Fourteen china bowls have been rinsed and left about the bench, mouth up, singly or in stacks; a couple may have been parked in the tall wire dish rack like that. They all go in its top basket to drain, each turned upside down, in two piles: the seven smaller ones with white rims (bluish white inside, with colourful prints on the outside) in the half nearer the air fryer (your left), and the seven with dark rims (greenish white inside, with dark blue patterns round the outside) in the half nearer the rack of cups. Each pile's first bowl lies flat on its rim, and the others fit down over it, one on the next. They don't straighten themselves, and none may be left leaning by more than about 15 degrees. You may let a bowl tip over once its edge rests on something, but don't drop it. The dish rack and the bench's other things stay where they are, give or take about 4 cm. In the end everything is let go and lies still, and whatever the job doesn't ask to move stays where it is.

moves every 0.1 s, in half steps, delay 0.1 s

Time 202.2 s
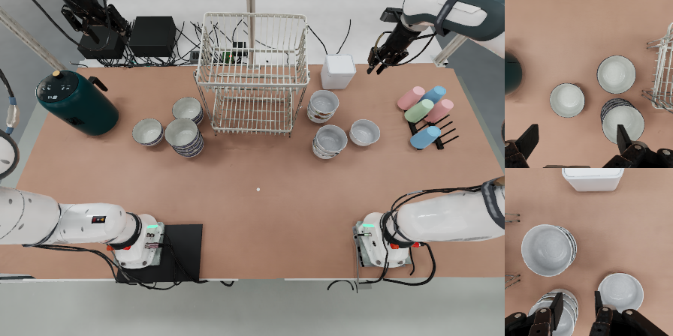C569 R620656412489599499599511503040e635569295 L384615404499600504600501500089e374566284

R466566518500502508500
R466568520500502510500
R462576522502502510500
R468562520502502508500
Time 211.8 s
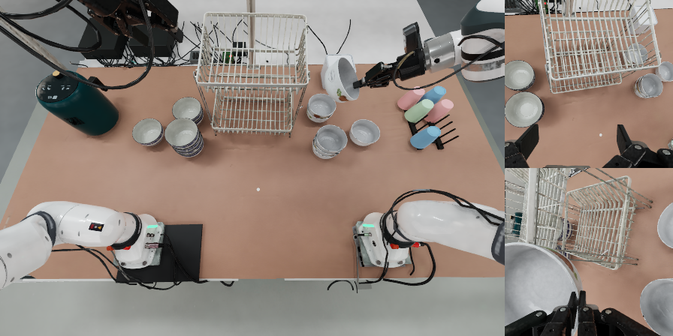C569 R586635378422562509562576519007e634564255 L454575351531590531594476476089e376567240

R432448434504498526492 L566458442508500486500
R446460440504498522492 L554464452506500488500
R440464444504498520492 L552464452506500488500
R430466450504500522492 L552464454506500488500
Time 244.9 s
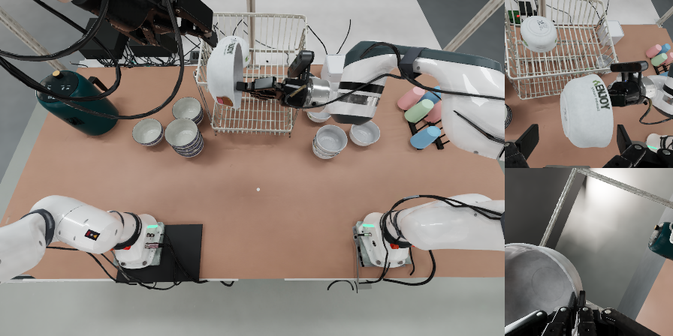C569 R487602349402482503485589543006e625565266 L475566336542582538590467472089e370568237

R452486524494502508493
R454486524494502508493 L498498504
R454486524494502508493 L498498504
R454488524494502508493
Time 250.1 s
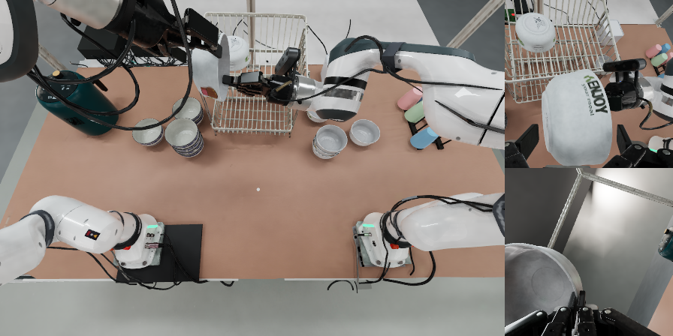C569 R479599352403477504480589541006e622565274 L475575341544581538589465470089e370568235

hold
hold
hold
hold
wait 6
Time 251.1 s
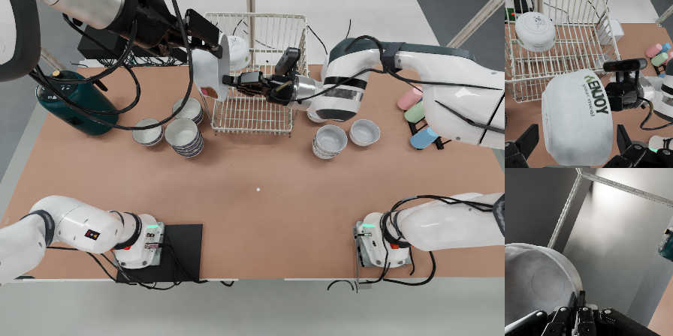C569 R479599352403477504480589541006e622565274 L475576341544582537589466471089e370568236

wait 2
L502496500500500500460
L500496500500498500460
L500498500500498500460
L500500500500498500460
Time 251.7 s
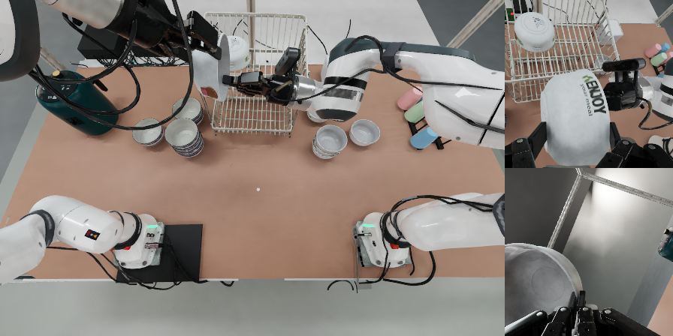C569 R479600352403477504481589541006e622565274 L476575341544582537589465470073e370568236

L500500500500498500460
L500500500500498500460
hold
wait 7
R498500500500500500533
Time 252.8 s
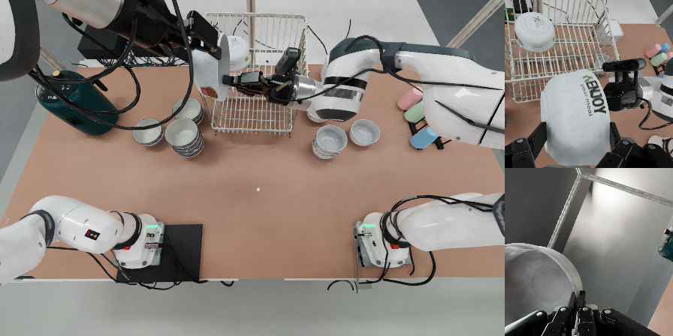C569 R479600352403477504481589541006e622565274 L476575341544582537589465471073e370568236

R498500500500500498533
R498500500500500498533
R500506502500500498522
R500512502500500496510 L496498504
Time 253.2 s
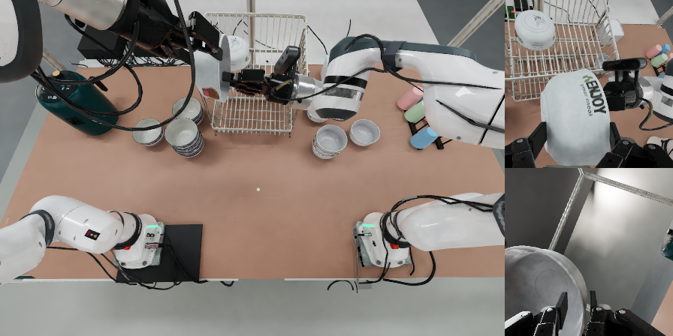C569 R479598352403476503479589541034e622565274 L476576341544582537589465472073e370568236

R502514502 L494496504
R502514502 L494496504
R500514500 L494496504
R500512500 L494496504
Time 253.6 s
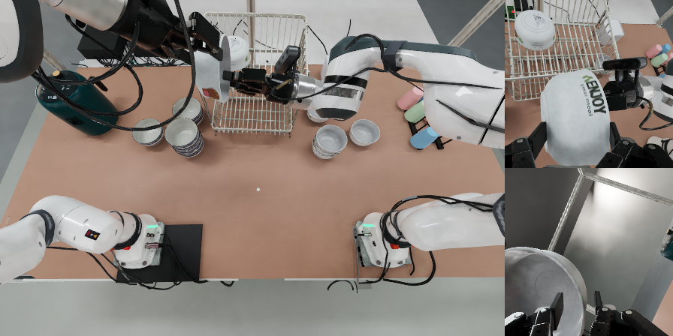C569 R479598352403477503480589541039e622565274 L476576341544582537589465472073e370568236

R500508498 L496496504
R500506498 L496496502
R500504498 L498496502
R512506498 L494498500
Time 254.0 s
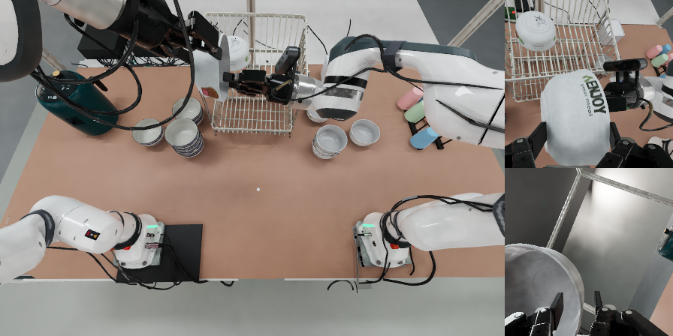C569 R479599352403478503481589541039e622565274 L476576342544582538589465472073e370568236

R524506498 L490498500
R550510498 L478500500500504504490
R574510494 L468502496498506506490
R596512492500500498500 L456506490494510510490
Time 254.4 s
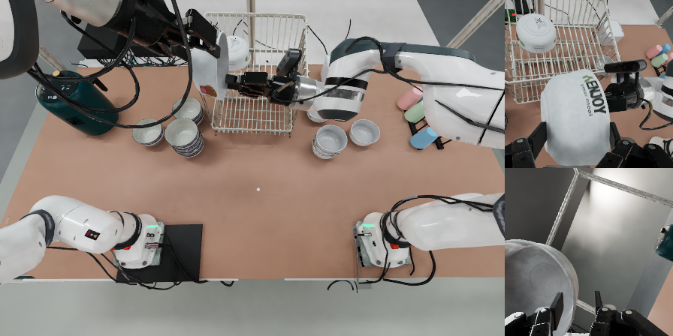C569 R481602352402479503482590540039e623565273 L475575342544582538589466470073e370568236

R608514490498502494500 L450508484492512514490
R606512486498502492500 L452508480492514514490
R604512484498502488500 L454510478490516516490
R604516482498502484500 L454512476490520520490
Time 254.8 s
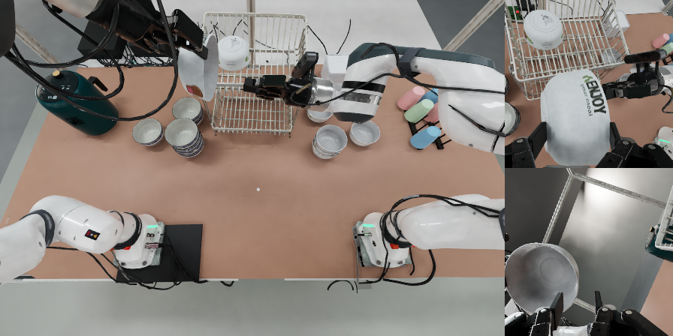C569 R494607354402483504486591539039e626564267 L468576343541585533589471466073e369568237

R604518484496502482500 L454514476488522522490
R584510486498502488500 L468510480490518518490
R584512488496504486500 L476510486490518518490
R584518488496504482500 L480514492490520520490
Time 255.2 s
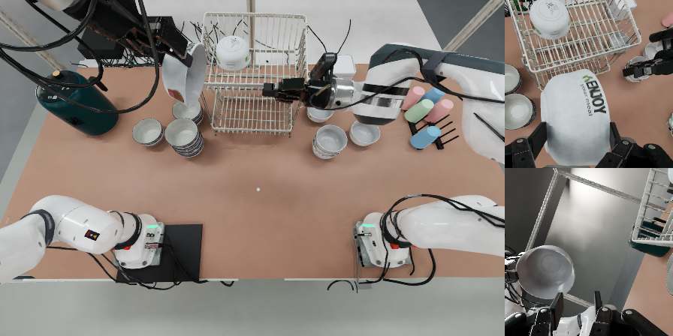C569 R507611353400493506496593537039e630564258 L460577340534590527589478460073e368568238

R592524492494504476500 L478516494488524522490
R578514494496504482500 L484512496490520518490
R580512494496504482500 L486512498490520520490
R584516492496504480500 L486512500492522522490
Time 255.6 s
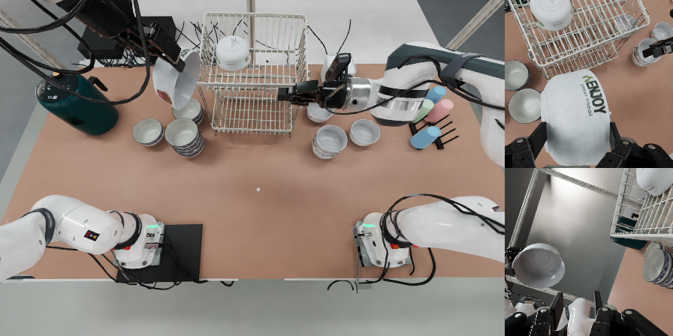C569 R518617353400505507507594534039e632565250 L455579341528594522587485453073e369566241

R592524494496504476500 L484514500492524524490
R576514494498504482500 L490510498492520520490
R578512492498506482500 L492510502492520520490
R580516490496504482500 L492512504494522522490
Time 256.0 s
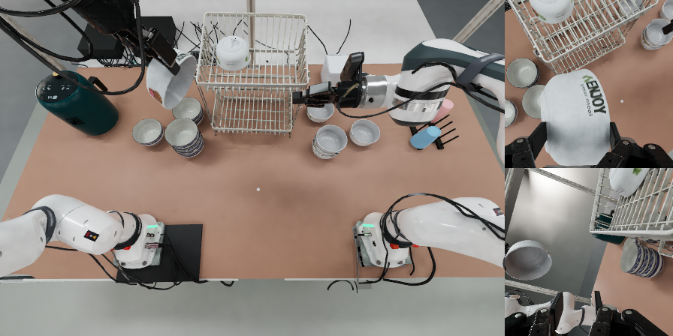C569 R530622354402518508519593531039e634567244 L451581342519597518583493445073e370565246

R588522492494504478500 L490514506494524524490
R572512492496504484500 L496512504494520520490
R574512492496504484500 L498512506496520520490
R576518490496502482500 L500512510498522522490
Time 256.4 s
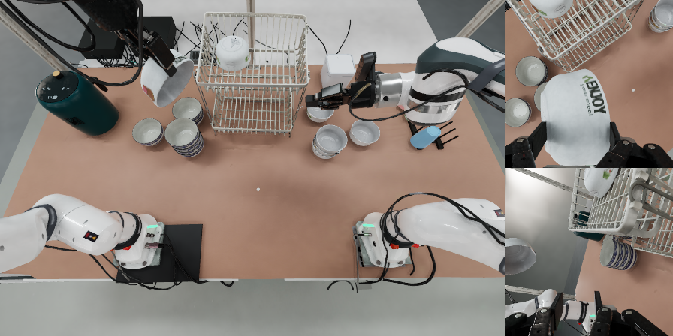C569 R541627355405530510532591528039e634568239 L449583344511598515578501437073e372564251

R584524492494502478500 L498514512498524526490
R566512490496502486500 L502512506498520522490
R562514498496502486500 L506514510498520522490
R562522504496500484500 L506514516500522522490
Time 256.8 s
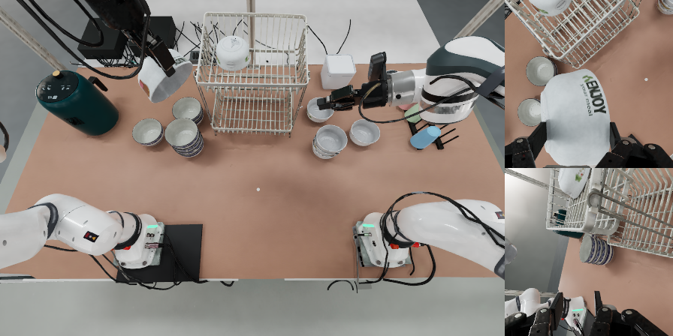C569 R553633356410542511544587524039e634569237 L447585347502599515571509430073e374564255

R568532510494500480500 L504516520502526524490
R564536524494500480500 L508518524504526524490
R556540538494500482500 L510518526506528524490
R548544550492500482500 L512520528508528522490
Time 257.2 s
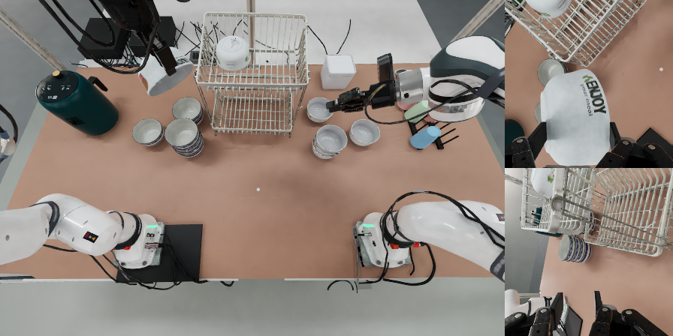C569 R563640358417554512555581521039e632569237 L446587351493598519562519423073e376563258

R528532546494498488500 L514514520506522516490
R522536558492498488500 L518514526510522512490
R522542564492498486500 L520516532512524512490
R526550574492498484500 L522522538516526512490
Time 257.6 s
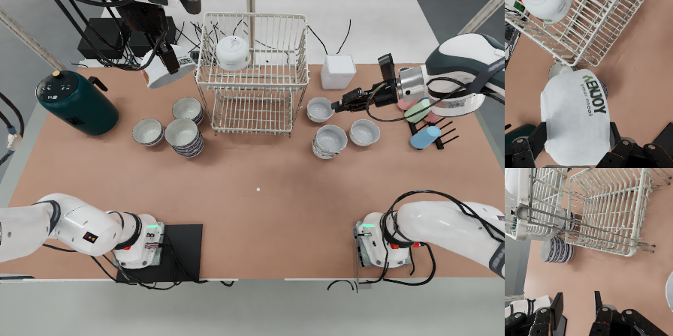C569 R571647364422562512563576518039e631567242 L447588356487596524551527418073e378563260

R518540564494498488500 L520524528514522510490
R518544566494498486500 L522528530514522510490
R520548568494498484500 L522528534516524510490
R526552572492498482500 L524530540518526512490
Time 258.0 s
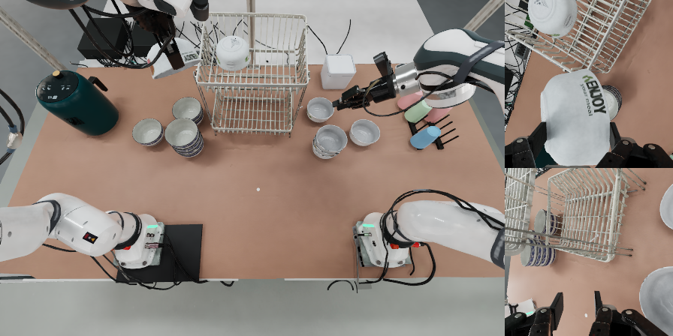C569 R576654371429570511570570515039e631565253 L449590363486594532541535416073e378563261

R516540562494498488500 L520528530516522510490
R518544564494498488500 L522528532516522510490
R522550568492498486500 L526528538518524508490
R526556572492500482500 L528530546520526508490
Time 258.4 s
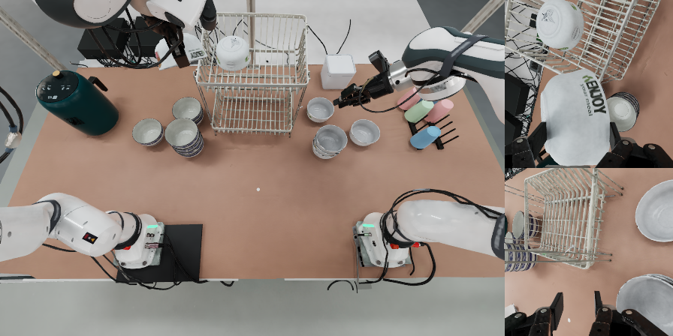C569 R582663380437577510578562512039e631564264 L452593371487589543529545415073e378563261

R516544562494498488500 L524528534516522508490
R516548564494498488500 L526530538516520506490
R520552566492498486500 L530528546518522506490
R526558572492500482500 L536530558522526506490
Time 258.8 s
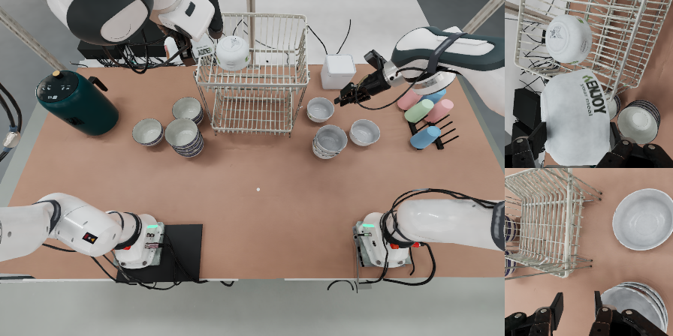C569 R587670388445583508584554510039e631565274 L456595378490585552519553418073e378563261

R516548562492500488500 L530528546516520506490
R516552566492500488500 L532532550516520504490
R520556568492500486500 L536530556518522504490
R526562574492500482500 L542530566520524504490
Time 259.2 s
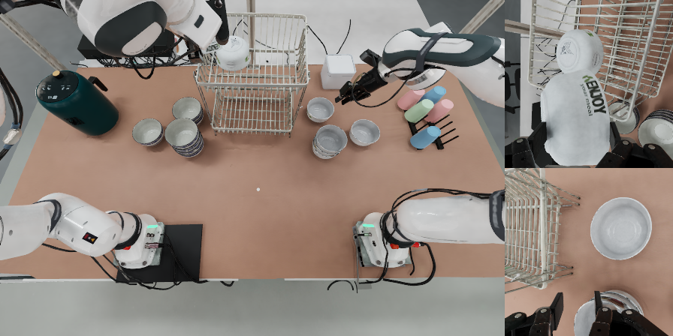C569 R592677395453588507588547507039e633566283 L460598386493580560511560421073e379563263

R516552562494498488500 L534528554516520504490
R516556564494498488500 L536530556516520502490
R522560566492500486500 L540528562518520502490
R528564570492500482500 L546528570520522500490
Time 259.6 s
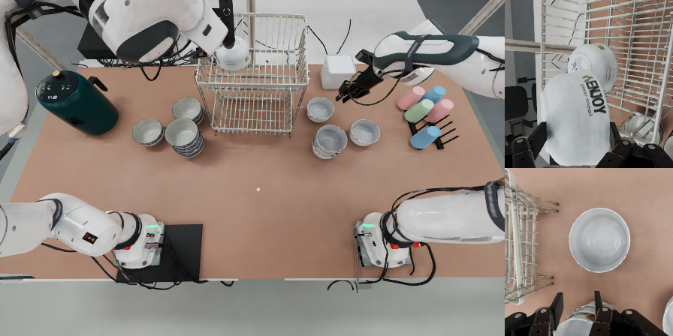C569 R597684403461592505592538506039e634569293 L466601395499574568502568426073e380563266

R520554560492500488500 L536526554516518500490
R518562562492500488500 L536532554516516500490
R520568562492500486500 L538536554518516500490
R520572562492500484500 L540538556520516498490
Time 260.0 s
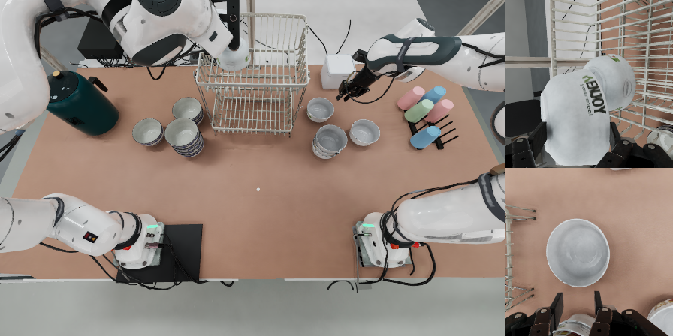C569 R604692411471596503596529503039e635573303 L472604406506566575493575434073e383564272

R508558550494498490500 L530534538514510496490
R500560542496498492500 L524538530514506494490
R496556534496498494500 L518536522516504492490
R498554528496498492500 L518534516516502492490
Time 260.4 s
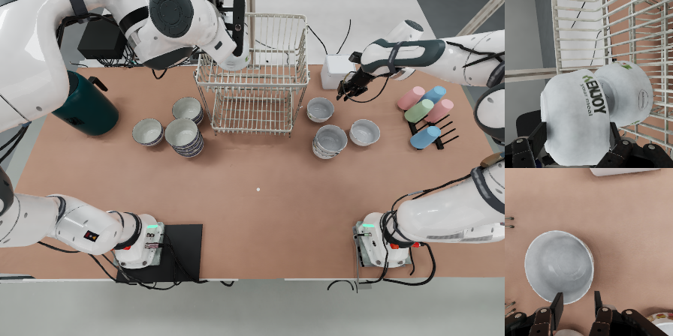C569 R606700417476597501597524502039e636578311 L475609414510559580489581442073e384565277

R496550524496498494500 L516534512512502492490
R494542522496498494500 L512530506508502492490
R492538516 L510524504508500492490
R490534512 L506522502508500492490
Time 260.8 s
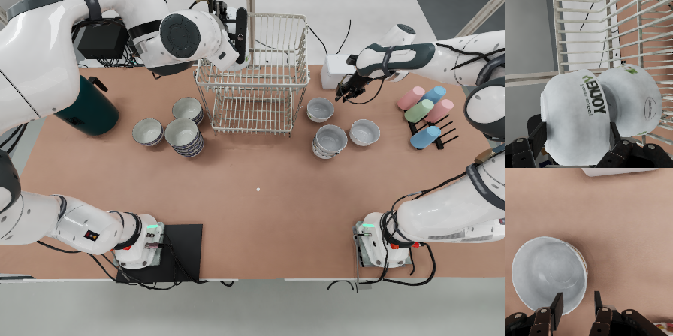C569 R607705419478598500598522501039e635581315 L477613416512554583489584447073e385566280

R490534510 L504522500508498492490
R490534508 L504524498506500492490
R490534508 L504524496506500492490
R490534508 L504522496504500492490
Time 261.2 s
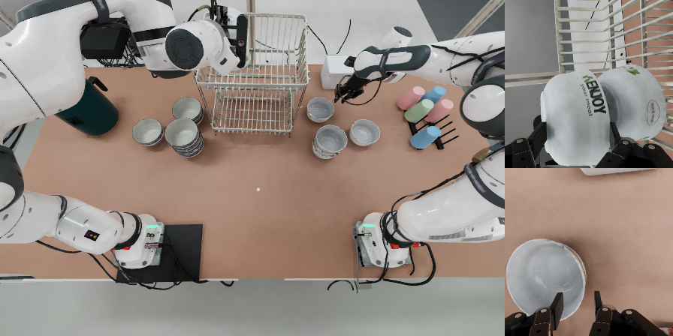C569 R607708419479598500598521501039e635582317 L477615417512550586490586451073e385566281

R490528508 L504516494502500492490
R490522506 L504512494500498492490
R490518506 L504508492500498494490
R490514506 L504506492500498494490
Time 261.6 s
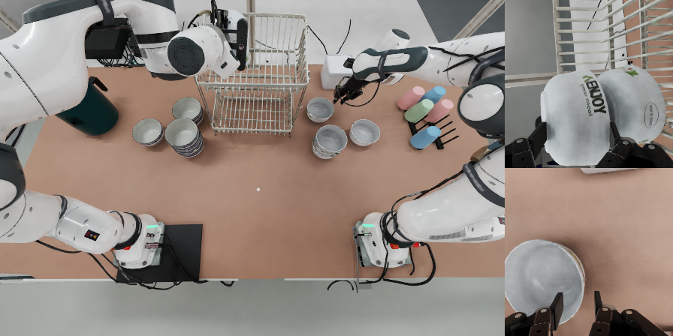C569 R607709420479598500598521501039e635583318 L477617418512549586490587452073e386566282

R490514506 L504506492500500494490
R492514506 L504506492500500494490
R492514504 L504506492
R494512502 L500504494
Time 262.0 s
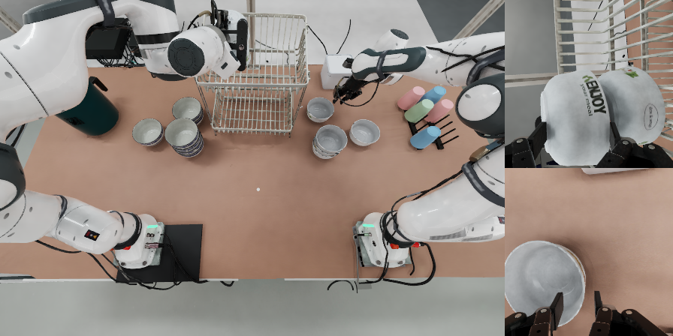C569 R606710420479598500598521501039e635583318 L478617417513549586492587452073e386566282

R498508500 L500502496
L498498496
R502496498 L498496498
R502494496 L498496498
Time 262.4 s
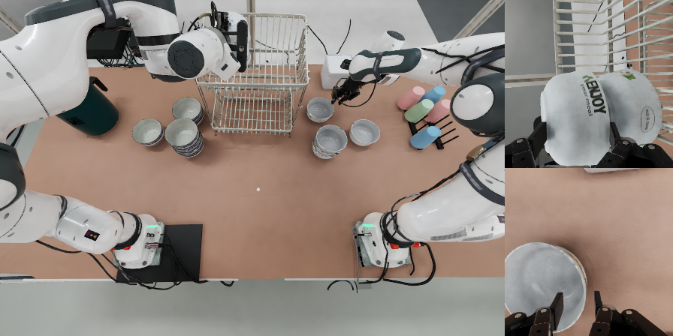C569 R606712421479598500598521502039e634585320 L478618417514549586492587451073e385566282

R502494496 L498496498
R500496496 L498496498
R500496496 L498496498
R502496496 L498496498
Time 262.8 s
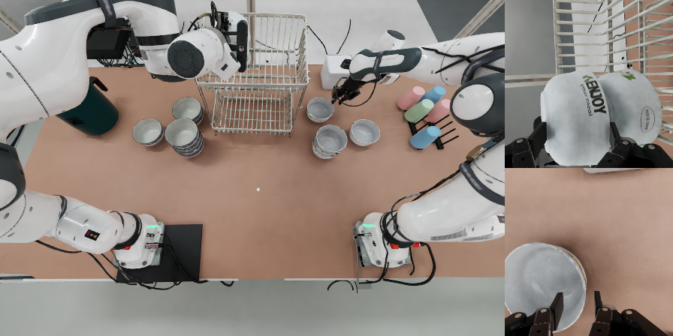C569 R606712421479598499598521502039e634585320 L478618417514549586493587451073e385566281

R502496496 L496496498
R502496496 L496496498
R502496496 L496498498
R502496496
R502496496
R502496496
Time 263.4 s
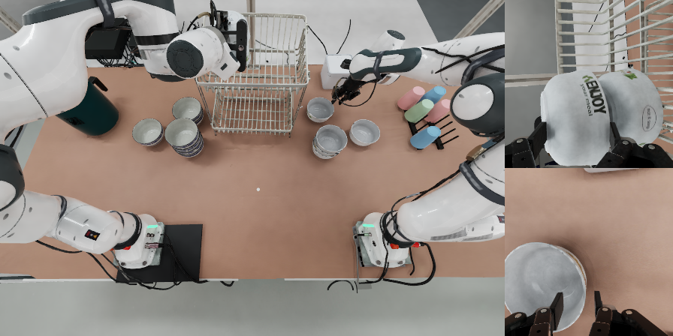C569 R606711421479598499598521502039e634585320 L478617417514549586493587452073e385566281

R502498496
R502498496
hold
hold
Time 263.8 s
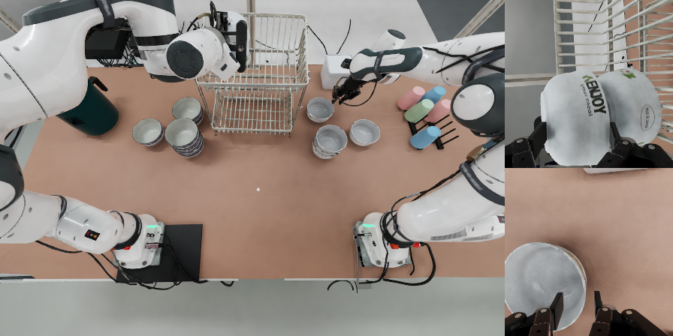C569 R606711421479598499598521501039e634584319 L477617417514549586492587452073e385566281

R500502496
R498502496
hold
hold
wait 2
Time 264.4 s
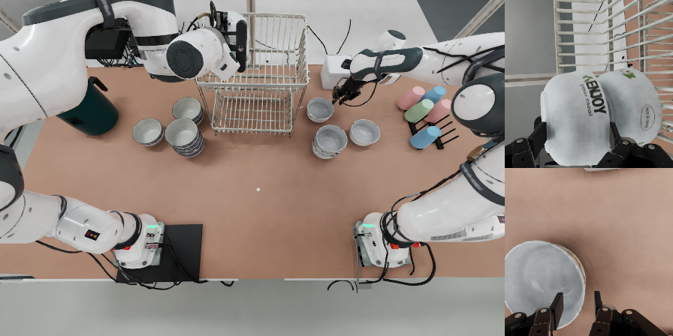C569 R606711420479598499598521502039e634584319 L477617417514549586492587452073e385566281

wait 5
R500512502 L502508500502500500490
R498524504 L502516500
R496538504 L502526500504500500490
R494548506 L502534500504498498490
R494544508 L504530500
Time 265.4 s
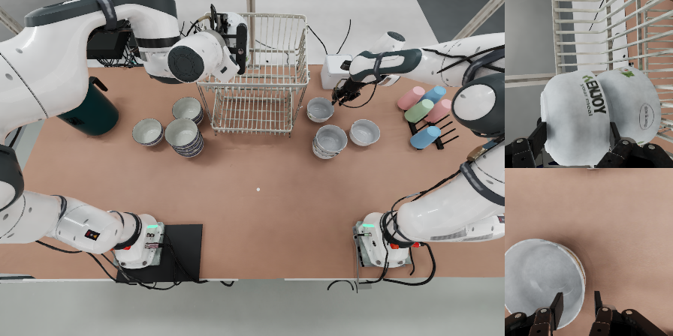C569 R606713419480598499598520502039e634585320 L477619416513547587491588454073e385566281

R492548510 L506532500
R492546512 L508530502502500496490
R492540512 L510526504
R494536512 L510528504
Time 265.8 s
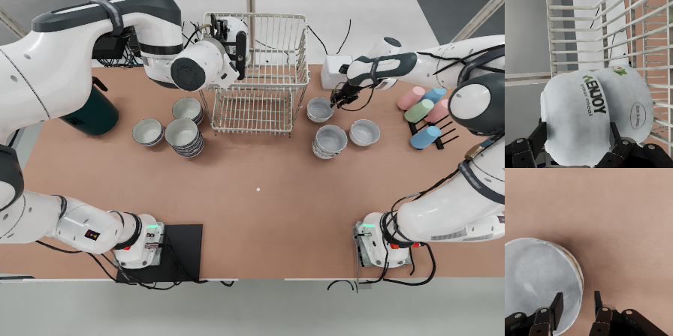C569 R605718419480598499598520502039e634586321 L476622416513545588491589456073e385566281

R494532512 L512528504
R494528514 L512528506
R494522514 L512528506
R494518514 L514530506
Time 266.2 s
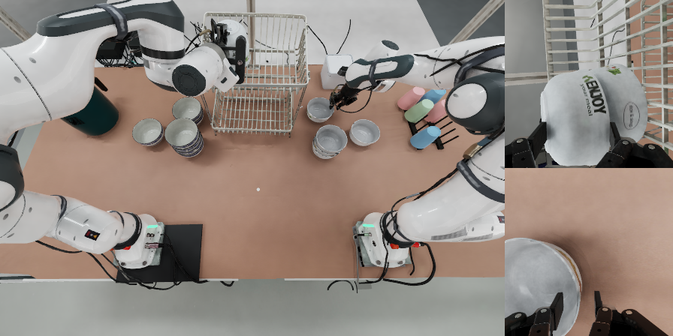C569 R605720419480598499598520502039e634587322 L476625415513545588491589456073e385566281

R494516514 L514526506
R494516514 L514524504
R494516514 L514518506
R494514514 L514516506
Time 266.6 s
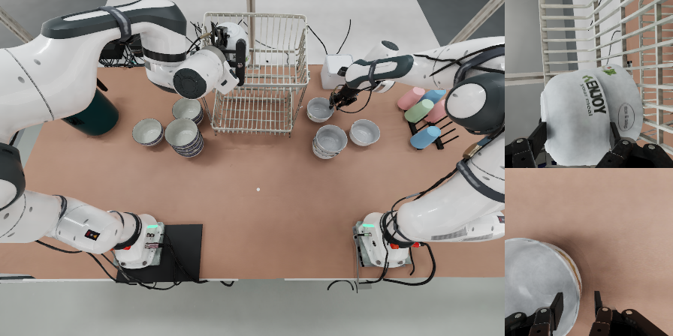C569 R605720419480598499598521502039e634587323 L476626415513545588491589456073e385566281

R494512512 L514516506
R494506512 L514516506
R496502508 L514516506
R498498504 L512514506
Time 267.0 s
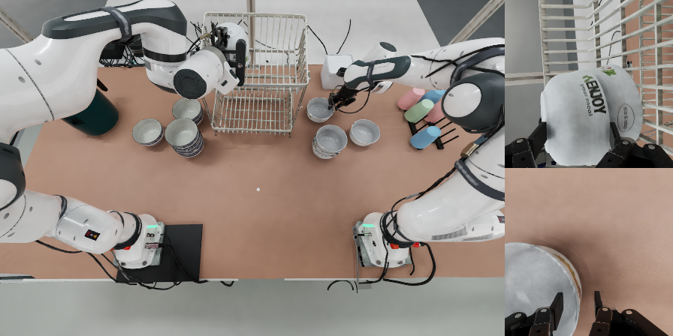C569 R605722421479598499598521502039e634589324 L476627415513545588492589456073e386566282

L512510506
R502496496 L510504506
R502498496 L508498504
R504498494 L506492504
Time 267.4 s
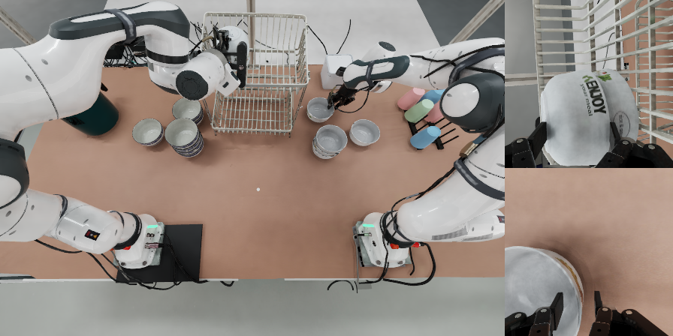C569 R604722421479598500598521502039e634589325 L477630416514546588492589454073e386566283

R504498494 L504488502
R502498494 L502490500
R502498494 L502494498
R500498494 L500498498
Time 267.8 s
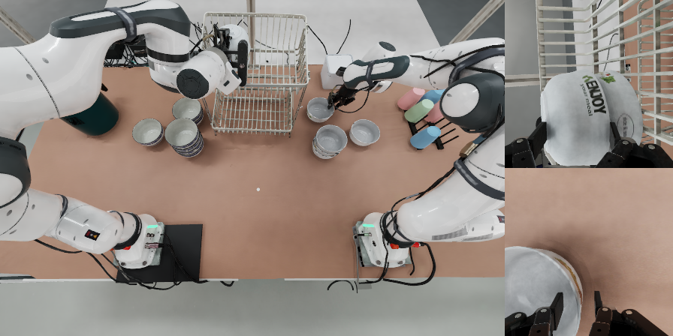C569 R605722421479598500598521502039e634589325 L478628416514545588493589455073e386567284

R500496494
R500496494
R502496496
R502496496
R502496496
R500496496 L496502498
R500496496 L496502500
R500496496 L496502500
L496502500
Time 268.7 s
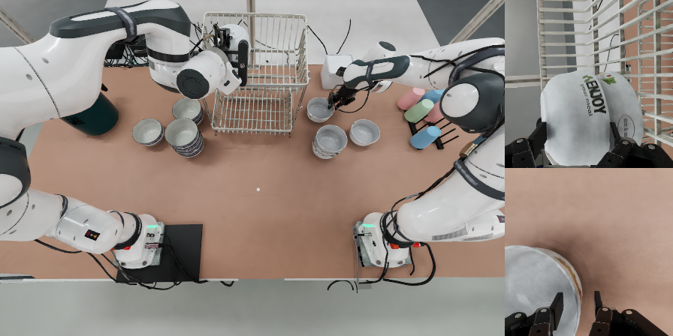C569 R605722421479598499598521502039e634589324 L478628416514545588493589455073e386567284

L496502500
L496502500
L496502498
hold
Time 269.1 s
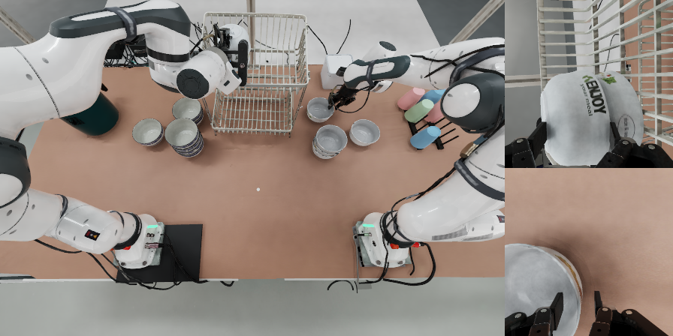C569 R605722420479598499598521502039e634589324 L478628416514545588493589455073e386567284

hold
hold
hold
hold
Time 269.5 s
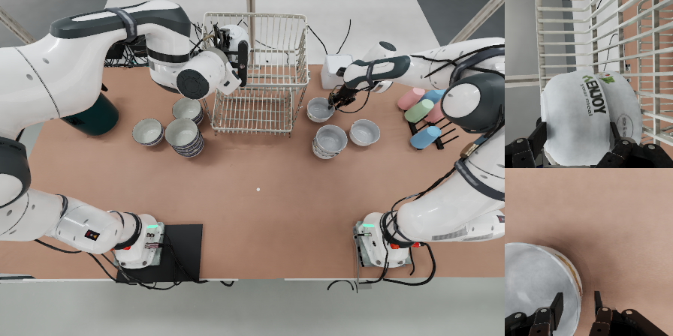C569 R605722420479598499598521502039e634589324 L478629416514546588493589455073e386567284

hold
R498500502500500500460 L498498500500498500516
R498500502500500500460 L498498500500498500516
R498500502500500500461 L498498500500500500516
R500500504500500500476 L500498498500500500510
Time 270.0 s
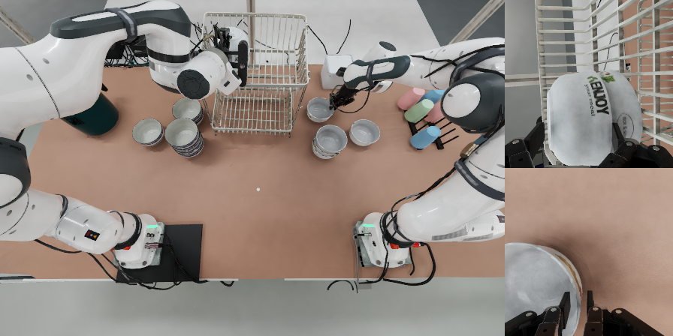C569 R605722420479598499598521502016e634589324 L477629416513545588492589455084e386567284

R500500504500500500492
R500500502500500500492
R500500504500500500493 L500504500
R498500504 L500504500
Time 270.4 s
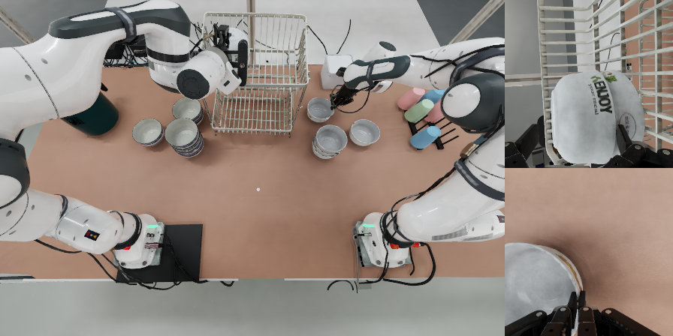C569 R605722420479598499598521502007e634588323 L477628416514545588493589456089e386567283

R498500504 L500504500
R500500504 L500504500
R500500504 L500504500
R500490504 L500506498496500500500
R500478504 L500506498
R498454502 L500506496492500502500
R498430498500500502493 L500508494490500502500
R494408486502500506493 L500506494488500502500
R492394472502500510493 L500504494488502502500
R492406466502500512493 L500502494490502502500
